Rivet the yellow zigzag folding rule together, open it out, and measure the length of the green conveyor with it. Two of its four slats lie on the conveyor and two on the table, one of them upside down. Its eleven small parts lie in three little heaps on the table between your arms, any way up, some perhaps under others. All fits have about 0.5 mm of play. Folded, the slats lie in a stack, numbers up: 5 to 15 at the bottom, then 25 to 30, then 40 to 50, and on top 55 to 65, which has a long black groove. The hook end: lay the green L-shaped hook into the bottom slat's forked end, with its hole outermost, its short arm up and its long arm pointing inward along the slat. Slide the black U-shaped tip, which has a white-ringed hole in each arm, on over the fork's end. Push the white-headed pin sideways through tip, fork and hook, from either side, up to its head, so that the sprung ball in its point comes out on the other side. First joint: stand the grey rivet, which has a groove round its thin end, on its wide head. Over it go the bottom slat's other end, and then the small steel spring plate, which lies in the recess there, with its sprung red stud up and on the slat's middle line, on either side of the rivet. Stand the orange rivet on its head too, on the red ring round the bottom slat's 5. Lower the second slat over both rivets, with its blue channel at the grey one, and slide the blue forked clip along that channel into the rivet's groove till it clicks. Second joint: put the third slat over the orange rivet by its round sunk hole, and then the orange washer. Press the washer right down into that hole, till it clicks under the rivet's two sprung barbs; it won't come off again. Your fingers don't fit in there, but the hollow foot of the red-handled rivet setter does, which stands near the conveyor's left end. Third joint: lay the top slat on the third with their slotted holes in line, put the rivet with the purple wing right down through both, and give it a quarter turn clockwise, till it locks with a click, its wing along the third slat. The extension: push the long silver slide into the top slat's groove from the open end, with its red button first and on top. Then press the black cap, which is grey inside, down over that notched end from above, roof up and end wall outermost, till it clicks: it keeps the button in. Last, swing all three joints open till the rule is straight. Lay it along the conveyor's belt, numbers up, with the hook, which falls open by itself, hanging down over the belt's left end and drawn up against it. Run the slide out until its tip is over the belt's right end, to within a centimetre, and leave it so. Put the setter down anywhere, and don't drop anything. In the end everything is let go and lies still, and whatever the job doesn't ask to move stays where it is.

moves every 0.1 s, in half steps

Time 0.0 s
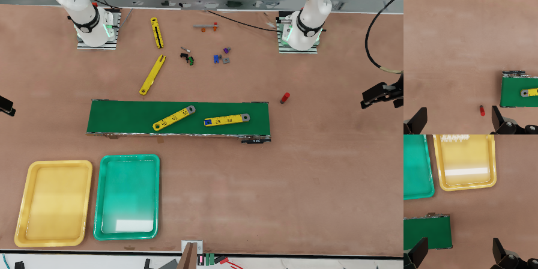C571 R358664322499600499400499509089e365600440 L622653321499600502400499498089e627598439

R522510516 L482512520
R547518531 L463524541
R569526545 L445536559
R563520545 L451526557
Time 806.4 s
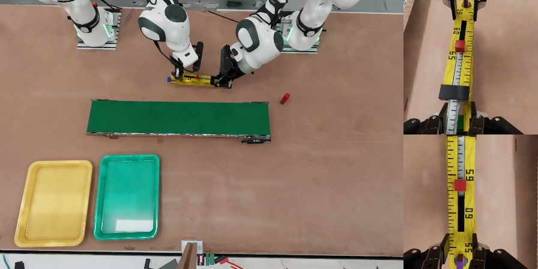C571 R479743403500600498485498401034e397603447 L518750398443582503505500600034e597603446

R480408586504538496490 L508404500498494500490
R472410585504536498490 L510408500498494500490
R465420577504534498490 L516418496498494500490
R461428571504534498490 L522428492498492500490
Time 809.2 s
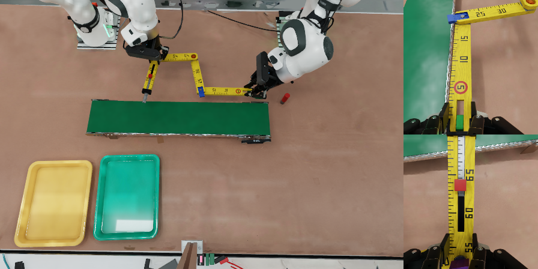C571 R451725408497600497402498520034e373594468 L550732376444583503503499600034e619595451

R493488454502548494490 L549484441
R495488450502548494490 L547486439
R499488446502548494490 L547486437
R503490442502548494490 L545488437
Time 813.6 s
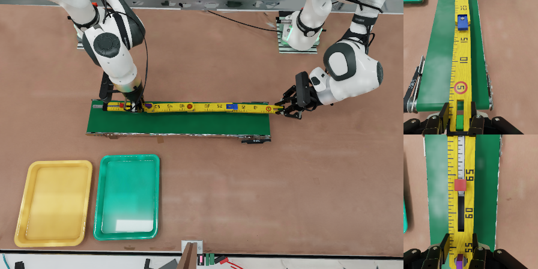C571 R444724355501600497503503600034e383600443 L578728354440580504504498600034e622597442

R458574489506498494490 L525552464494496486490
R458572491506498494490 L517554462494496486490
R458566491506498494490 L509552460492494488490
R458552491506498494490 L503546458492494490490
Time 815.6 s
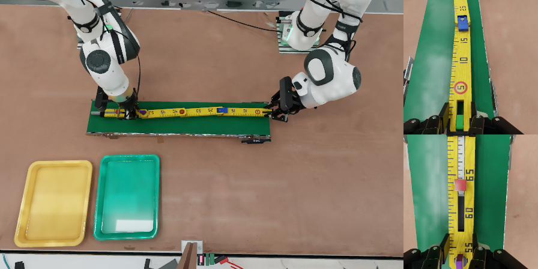C571 R435738355504600499503501600034e384602438 L570737354444583504505498600034e616600437

R498510492 L501516460494494496490
R498508494 L501516466494494498490
R500504496 L504516476496496498490
L506512486
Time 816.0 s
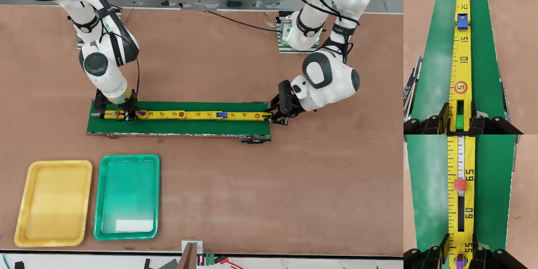C571 R435739354505600499502501600034e384603437 L569738350444583501503500600034e614601435

L506506492
L504504496
L504504498
L504504498
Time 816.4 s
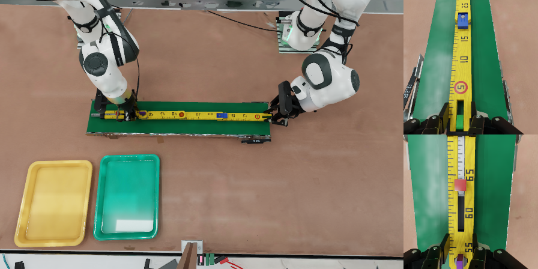C571 R435739354505600499502501600034e384603437 L569739350445583501503501600034e614601434

L504502498
hold
hold
hold
hold
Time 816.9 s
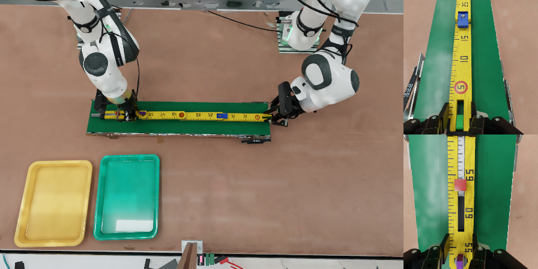C571 R435739354505600499502501600034e384603437 L570739349445583501503501600034e613602434

hold
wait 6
R500498500
hold
hold
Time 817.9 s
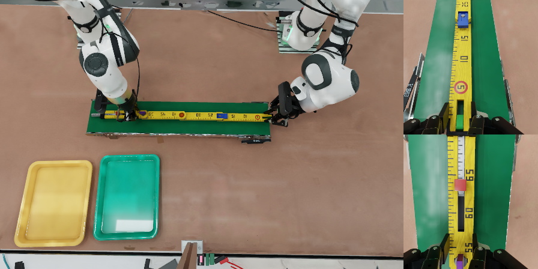C571 R435739354505600500502500600034e384603437 L570739349445584501503501600034e613602434

R500498500500500500514
R500498500500500500513
R500498500500500500513
R500498498500500500508
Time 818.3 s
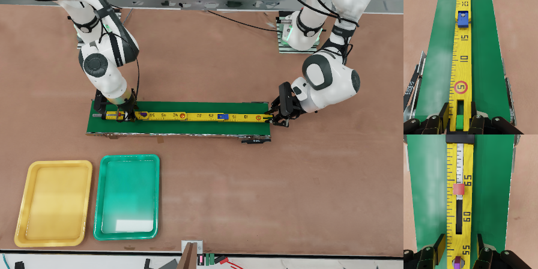C571 R434739354505600500502500600047e384603437 L571739349445584500502501600034e613602434

R504496498 L494498506
R506496498 L492498508
R506498500 L492498508
R506498500 L492498508
R506498502 L492498508
R504500502 L492498508
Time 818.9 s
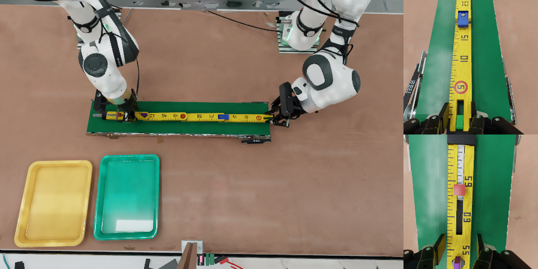C571 R435739354505600500502500600047e384603437 L571739349445584500502501600034e613602434

R504500502 L492498508
R500480500 L492498508
R498458500 L492498508
R480444500500500500489 L492498508
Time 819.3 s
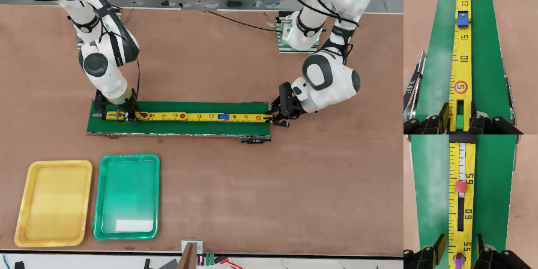C571 R435737354505600500502500600047e383602438 L571739349445584500502501600034e613602434

R460436505500500500489 L494498508
R432440507498500500490 L496498506
R416450510 L498498504
R414464516 L500498504
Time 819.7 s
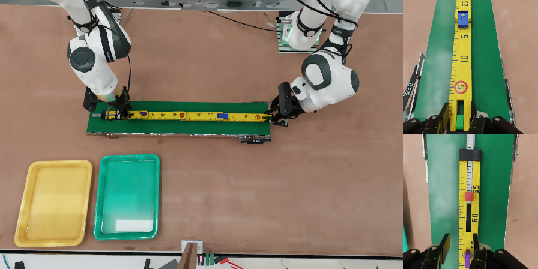C571 R429729352505600499501501600036e380600442 L570740349445584501502501600034e613602434

R422478521 L500498504
R434486523 L500498504
R446490523 L500498504
R454492523 L500498504
